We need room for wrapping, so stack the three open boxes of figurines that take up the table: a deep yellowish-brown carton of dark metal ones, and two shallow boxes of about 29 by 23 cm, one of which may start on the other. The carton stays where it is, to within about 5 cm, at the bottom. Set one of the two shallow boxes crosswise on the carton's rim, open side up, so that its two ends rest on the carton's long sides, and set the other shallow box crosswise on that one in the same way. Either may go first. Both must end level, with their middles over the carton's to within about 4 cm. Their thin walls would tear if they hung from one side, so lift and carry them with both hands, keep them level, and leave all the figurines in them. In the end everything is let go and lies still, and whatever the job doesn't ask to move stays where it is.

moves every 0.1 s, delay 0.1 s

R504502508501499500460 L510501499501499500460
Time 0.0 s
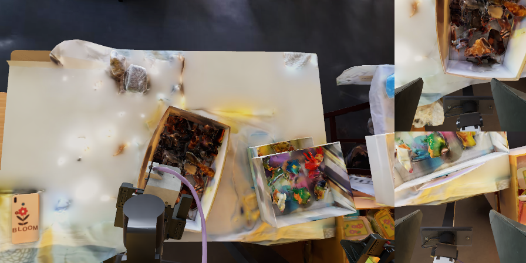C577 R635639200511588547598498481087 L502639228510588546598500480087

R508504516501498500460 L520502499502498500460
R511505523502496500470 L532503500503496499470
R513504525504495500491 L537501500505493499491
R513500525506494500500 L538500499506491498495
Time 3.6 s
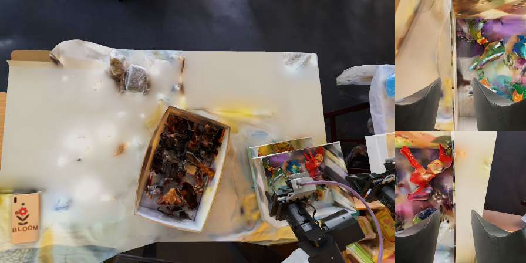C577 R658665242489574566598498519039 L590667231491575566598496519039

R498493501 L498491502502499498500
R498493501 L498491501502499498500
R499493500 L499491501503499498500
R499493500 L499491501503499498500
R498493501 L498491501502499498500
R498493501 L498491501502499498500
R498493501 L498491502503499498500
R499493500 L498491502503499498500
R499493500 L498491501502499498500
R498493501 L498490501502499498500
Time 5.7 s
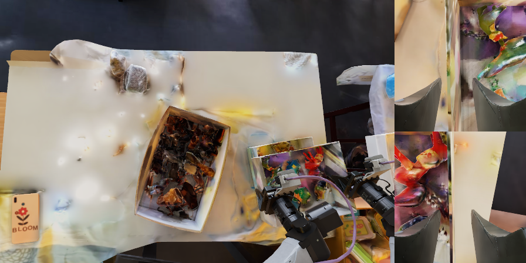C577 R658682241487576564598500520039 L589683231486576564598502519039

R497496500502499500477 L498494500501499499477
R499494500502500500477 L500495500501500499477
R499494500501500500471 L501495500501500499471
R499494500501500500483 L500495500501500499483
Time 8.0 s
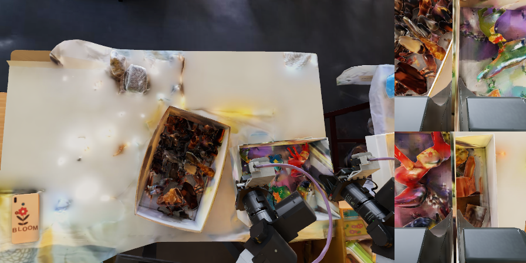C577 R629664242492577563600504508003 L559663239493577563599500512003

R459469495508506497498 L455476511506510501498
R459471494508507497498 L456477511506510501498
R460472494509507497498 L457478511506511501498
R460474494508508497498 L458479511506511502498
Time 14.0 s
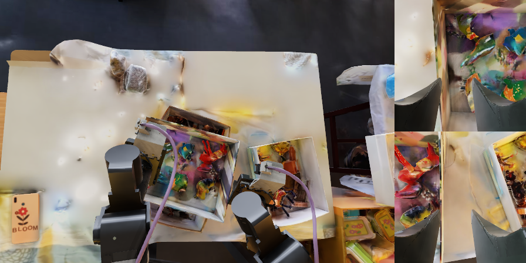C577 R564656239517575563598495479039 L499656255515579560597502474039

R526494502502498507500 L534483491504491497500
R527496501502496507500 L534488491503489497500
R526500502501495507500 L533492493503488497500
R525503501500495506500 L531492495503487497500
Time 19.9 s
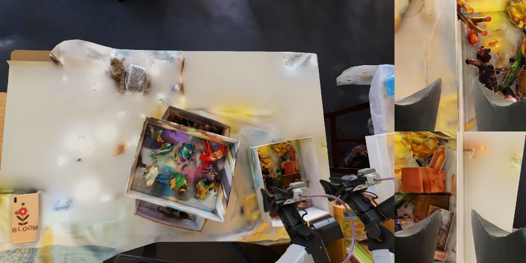C577 R651686237480564575598508519039 L596688230483559579599508515039

R498496505502499503500 L501499504501498498500
R498496505502499503500 L501499504501498498500
R498496505502499503500 L501499504501498498500
R498496505502500504500 L500499504
R498495505502500504500 L499501503
R498497504502500503500 L499502502
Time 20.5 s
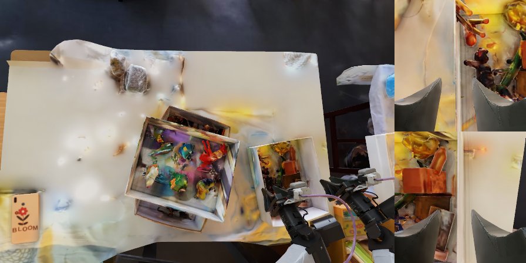C577 R651685237480563575598509519039 L597687230484559579598505516039

R499497504 L499502501
R499498504 L499502501
R499498504 L499502501
R499498504 L499502501
R499498503 L499502501
R499498504 L499502501
R499499503 L499502501
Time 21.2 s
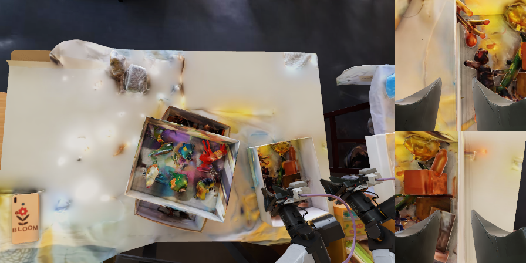C577 R651685238479562575598510519039 L597687231483559579598505517039

R500499502
R500499502
R500499502
R500499502
R500499502
R500500502
hold
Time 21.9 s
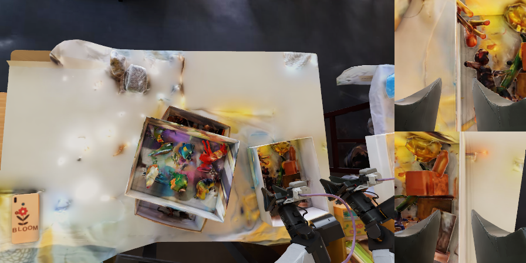C577 R651685238478562576598510519039 L597687231483559579598505517039

hold
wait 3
R500510499502500499500 L499507499500500499500
R498518497504500497500 L497515499501500497500
R494537490502500499500 L494526497
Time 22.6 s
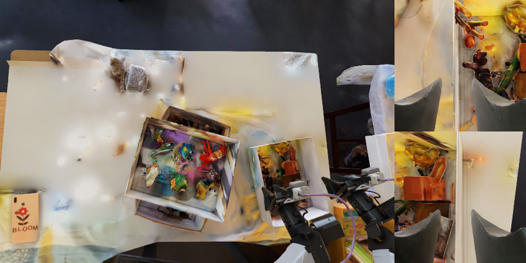C577 R652684241481557580598505520039 L598690231485558580598502517039

R492549485500500500500 L491528496500500499500
R493547486 L494521497500500497500
R493543486498500501500 L494519496
R493539487498500501500 L495517496
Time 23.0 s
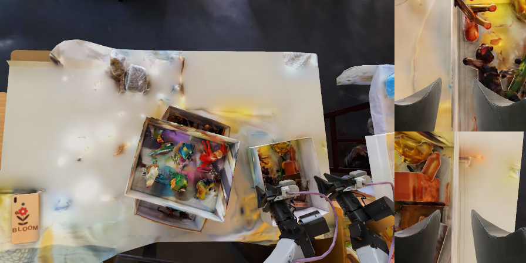C577 R651694240482554582598502520039 L596700231485558580598502517039

R494530488499500501500 L496513496
R495524488 L494515495
R496512491498501501477 L495513495498501501477
R498505494498501500477 L496512496497501501477
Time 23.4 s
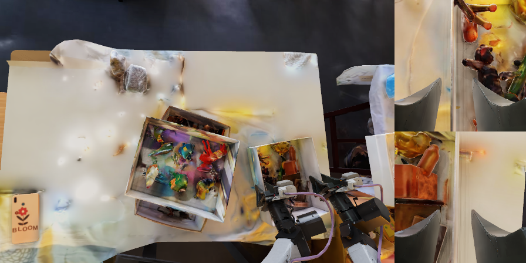C577 R651699239483551584598500521029 L598701232487557581598496518029

R497505494497501500471 L493512495496501503471
R497506493497501500483 L493512494496501504482
R497506494 L497512494496501502493
R497506494 L499512494496501500500
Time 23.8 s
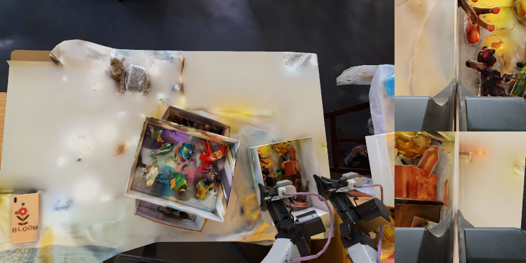C577 R651699239483551584598500520003 L596701232485556581598499518002

R497506494 L500512495496501500500
R497506493 L500512495496501500500
R498487498501499499498 L501493498500501498499
R499469503505499497498 L502475502504500496499
R498451505507498497498 L501458504505499495499
R497434506510498496498 L500441505506499495499
R494417507511497496497 L498424506507500495499
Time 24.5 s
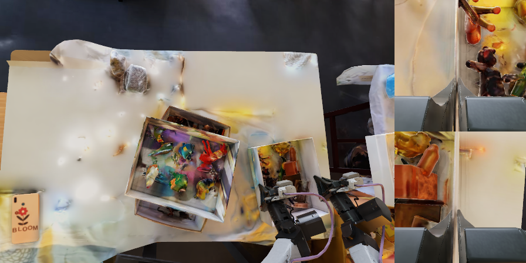C577 R651698238484555582598501519004 L596700231485558580598500518002

R494421511513497496497 L498428509509499494498
R496427514516496496497 L499435511511499494498
R492421513516496497497 L494428512511499495498
R487412509513497498497 L488417510509500496498
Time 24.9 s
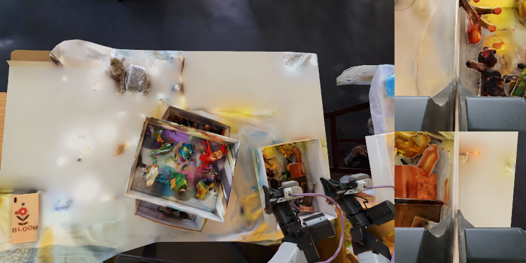C577 R652691237485556582598500518004 L596693231486559580598500518002

R488415510515497497497 L489421510510499495498
R490422513517496496497 L492431513512499495498
R488419510516496497497 L489427512511499495498
R483413505513497499498 L483418509509500496498
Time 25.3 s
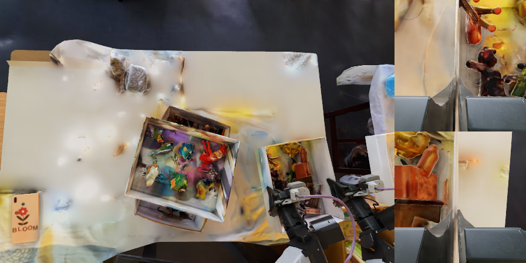C577 R651681237486556582599500517004 L595683231486560579598499517002

R484417506514497498498 L484423509510500496498
R487423508517497497497 L487432511512499495498
R484419505516497498497 L484427510511500495498
R484430503514497498498 L484436507509500496498
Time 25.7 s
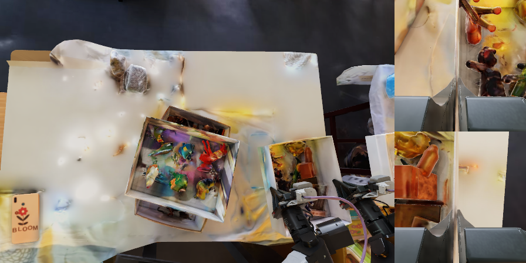C577 R649672238487556582599499516004 L594675232487559579599499516002

R480418503515498498498 L480426508510500496498
R482424503515497498498 L482432508511500495498
R485430503515497497498 L484439508511499495499
R482424501515498498498 L480432507511500496499
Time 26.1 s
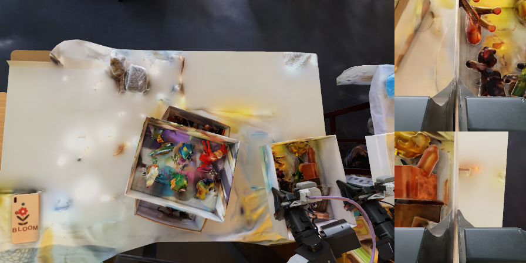C577 R647666238488556582599500515004 L592668232488560579599499515002

R483431501514498498498 L482438507510500496499
R478421500515498498498 L476429507510500496499
R480428500515498498498 L478436506511500496499
R476421498516498498498 L474429506511500495499
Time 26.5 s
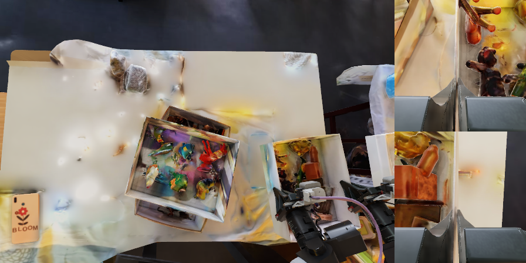C577 R645659238489557582599500514004 L590661233489560579599500514002

R480428498515498498498 L477437505510500496499
R475422496515499498498 L472431505510500496499
R478429496515498498498 L475439505510500495499
R473423495516499498498 L470433505510501495499
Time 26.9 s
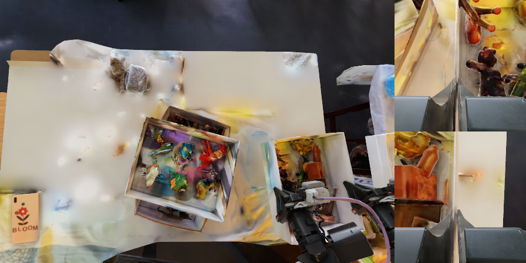C577 R642652238490556582599500512003 L586654234490560579599500513002

R477430494516499498498 L474440504510500495499
R471425493516499498498 L467437504510501496499
R475432493515499498498 L472444503510500496499
R470427492515499499498 L465441503509501496499
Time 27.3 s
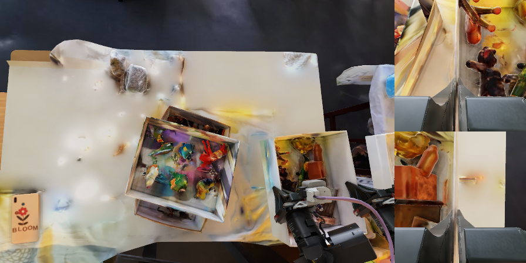C577 R638646239492556583600499510003 L582648236492560580599500511002

R475434491515499499498 L471447502509500496499
R467432490515500499498 L462447503509501497499
R459430489515501500498 L454448505509502497499
R464433489516500500498 L459452503509502497499
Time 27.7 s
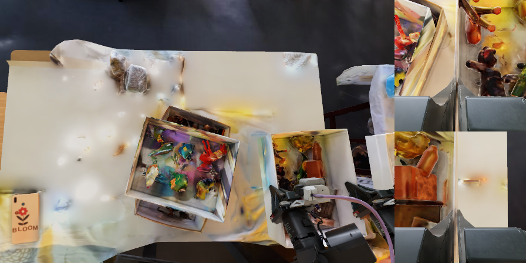C577 R632641239495556582600499507003 L576644238494561579600499508002

R464433488516501501498 L460453502509502498499
R462439487515502501498 L457460503509503497499
R455444487514504501498 L450464505508504497499
R451447486514504502498 L445465504508504498499
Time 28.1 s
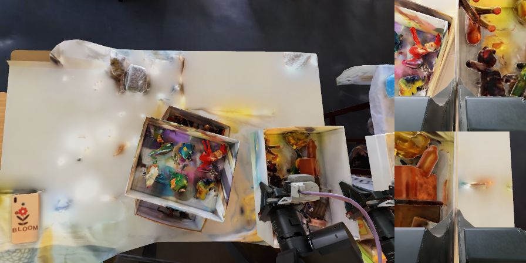C577 R623637240497555583600498504003 L568639240497560580600498505002

R452448486514505503498 L446465503508505498499
R456449487514506503498 L450467503509506498499
R457454489513506503498 L451469503509506497499
R457460491512506503498 L452470503509506497499
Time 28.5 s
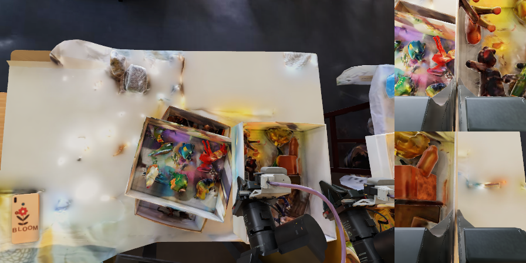C577 R608636240501555583600498499003 L552638243501560580600499500002

R460465494510506503498 L455472503509506497499
R459466495510507503498 L456472503509506498499
R459467495509507504498 L455473503509507498499
R459466494510507504498 L456471503510507499499
